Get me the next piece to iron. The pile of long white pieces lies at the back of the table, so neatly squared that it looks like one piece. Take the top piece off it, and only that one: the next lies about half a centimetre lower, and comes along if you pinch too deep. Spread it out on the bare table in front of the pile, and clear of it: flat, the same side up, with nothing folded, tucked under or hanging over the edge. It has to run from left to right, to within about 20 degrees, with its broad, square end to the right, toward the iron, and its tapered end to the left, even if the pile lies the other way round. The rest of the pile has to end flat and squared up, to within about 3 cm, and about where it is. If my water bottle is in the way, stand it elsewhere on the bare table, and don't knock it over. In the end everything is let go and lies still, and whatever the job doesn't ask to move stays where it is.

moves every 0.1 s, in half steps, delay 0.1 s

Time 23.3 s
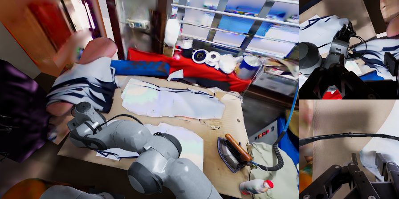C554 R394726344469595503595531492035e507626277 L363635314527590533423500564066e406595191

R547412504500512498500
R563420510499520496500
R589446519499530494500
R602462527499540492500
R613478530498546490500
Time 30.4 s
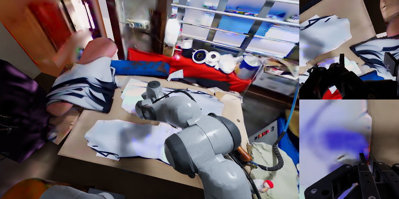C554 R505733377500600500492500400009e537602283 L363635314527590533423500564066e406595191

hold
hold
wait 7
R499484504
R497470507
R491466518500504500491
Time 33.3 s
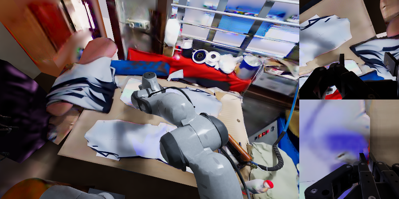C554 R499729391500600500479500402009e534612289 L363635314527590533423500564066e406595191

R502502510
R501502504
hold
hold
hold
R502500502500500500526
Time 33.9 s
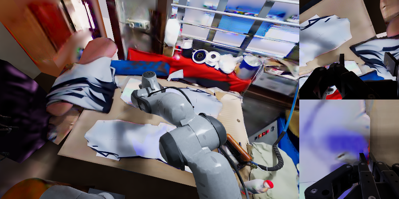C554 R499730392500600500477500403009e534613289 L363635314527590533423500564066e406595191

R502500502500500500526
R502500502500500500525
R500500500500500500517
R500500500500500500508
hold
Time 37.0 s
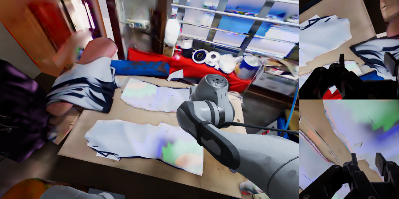C554 R551669332492599510423500436035e568570212 L363635314527590533423500564066e406595191

R568448413505524503500
R568448411505524503500
R561452417503522504500
R556454425503520504500
R540468449502514502500
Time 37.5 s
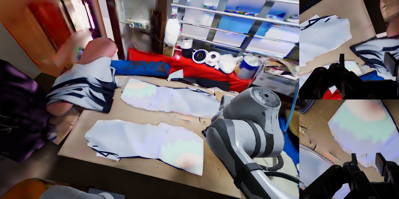C554 R567656313492599515412500452035e571577185 L363635314527590533423500564066e406595191

R526482463500508502500
R509496484
R503500495
hold
hold
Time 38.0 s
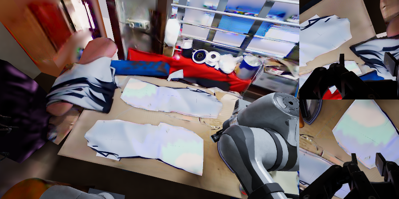C554 R572653307493599515410500457035e570582176 L363635314527590533423500564066e406595191

hold
hold
hold
hold
hold
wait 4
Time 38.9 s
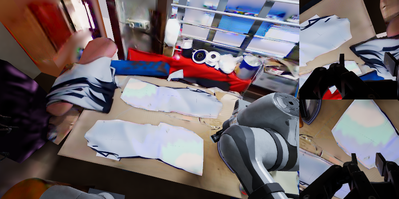C554 R571653307492599515410499457035e570582176 L363635314527590533423500564066e406595191

hold
hold
hold
hold
hold
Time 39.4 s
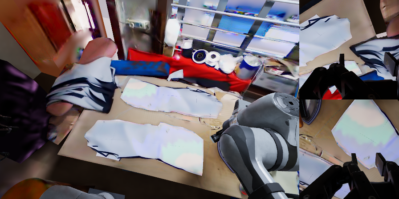C554 R571653307492598515410499457035e570582176 L363635314527590533423500564066e406595191

hold
hold
hold
hold
hold
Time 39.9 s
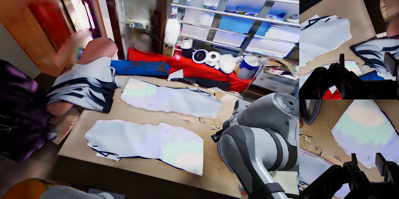C554 R571653307492598515410499457035e570582176 L363635314527590533423500564066e406595191

done
